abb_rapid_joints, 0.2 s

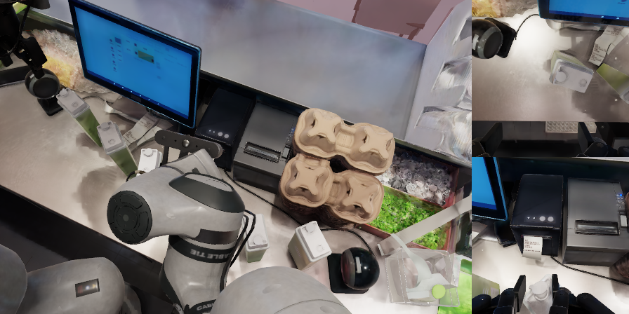R joints 102 16 -41 -124 -40 151 89, 358 228 216, 58 8 -81, 13 -99 -1, 35. L joints 40 6 2 -108 8 106 38, 385 693 306, -20 0 -98, 1 -100 0, 89. Camera 105 27 906, 41 18 -89, 41 -91 0
T_ROB_R: MoveAbsJ [102.0,15.8,-41.0,-123.9,-40.4,151.0,88.8], vmax, fine, tool0;
T_ROB_R: g_MoveTo 34.8;
T_ROB_L: MoveAbsJ [40.0,6.1,1.7,-108.3,7.6,105.5,38.3], vmax, fine, tool0;
T_ROB_L: g_MoveTo 89.2;

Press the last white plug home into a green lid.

T_ROB_R: MoveAbsJ [97.9,13.3,-37.3,-121.9,-28.4,146.6,76.0], vmax, fine, tool0;
T_ROB_R: g_MoveTo 34.4;
